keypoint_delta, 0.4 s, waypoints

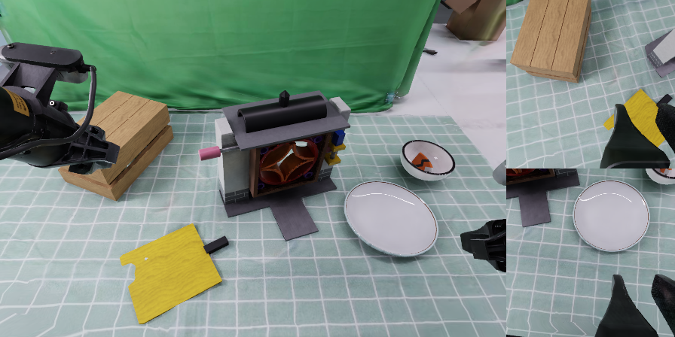R 303 331 197, -6 85 53, 99 0 11, 32. L -201 279 281, 9 83 55, 98 3 -21, 34. Camera 517, 2 73 69, 100 -3 0

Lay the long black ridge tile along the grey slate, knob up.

R499500500497501498506500499 L460549424497505496487507488
